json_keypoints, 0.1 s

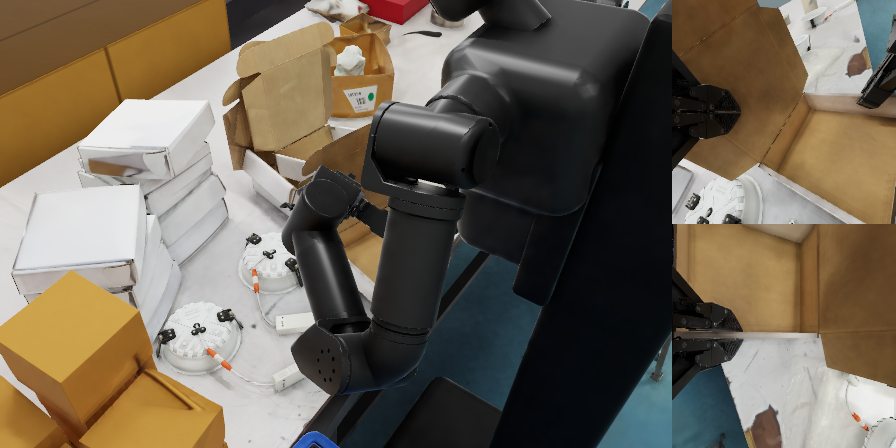R 151 -131 50, 44 -12 -89, -26 -97 0, 9. L 314 -4 181, 42 -60 -68, 9 77 -63, 0. Camera -258 772 1040, 43 -57 -70, -80 -60 0
{"right": {"points": [98.3, -117.1, 156.4, 154.5, -117.5, 49.5, 147.2, -145.2, 49.6]}, "left": {"points": [262.6, 68.0, 262.5, 314.4, 3.4, 175.1, 312.6, -12.0, 187.7]}}

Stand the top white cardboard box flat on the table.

{"right": {"points": [97.7, -117.3, 156.4, 153.2, -121.6, 49.6, 148.0, -141.0, 49.6]}, "left": {"points": [262.4, 70.0, 262.5, 314.1, 5.4, 175.0, 312.4, -10.0, 187.6]}}
